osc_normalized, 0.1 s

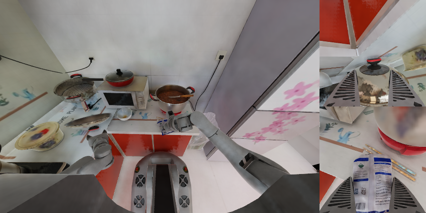R 347 -36 56, 52 17 -84, 31 -95 0, 109. L 262 490 85, 63 64 -44, -59 76 27, 91. Base. Camera -102 24 684, 75 -1 -67, 0 -100 1

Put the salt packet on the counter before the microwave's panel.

[0.040, 0.141, -0.012, -0.003, 0.001, 0.036, -0.14, 0.000, 0.000, 0.000, 0.000, 0.000, 0.000, -0.53, 0.000, 0.000, 0.000]
